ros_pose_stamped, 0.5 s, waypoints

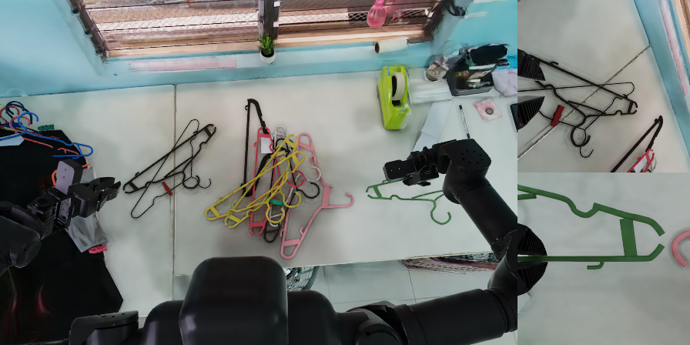R 434 -515 78, 12 -2 -99, 98 16 11, 6. L 439 352 173, 58 -41 -70, -57 -82 0, 17. Camera 25 -39 1162, 39 -2 -92, -7 -100 -1
right_pose: {position: {x: 0.4338, y: -0.5151, z: 0.0778}, orientation: {x: 0.649, y: 0.758, z: 0.030, w: 0.052}}
right_gripper: {position: 0.0063}
left_pose: {position: {x: 0.4387, y: 0.3517, z: 0.1729}, orientation: {x: 0.881, y: -0.276, z: 0.367, w: 0.116}}
left_gripper: {position: 0.0169}

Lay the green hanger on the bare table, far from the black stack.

right_pose: {position: {x: 0.4110, y: -0.6566, z: 0.0554}, orientation: {x: 0.706, y: 0.706, z: 0.045, w: 0.044}}
right_gripper: {position: 0.0000}
left_pose: {position: {x: 0.4388, y: 0.3516, z: 0.1729}, orientation: {x: 0.880, y: -0.276, z: 0.368, w: 0.117}}
left_gripper: {position: 0.0180}
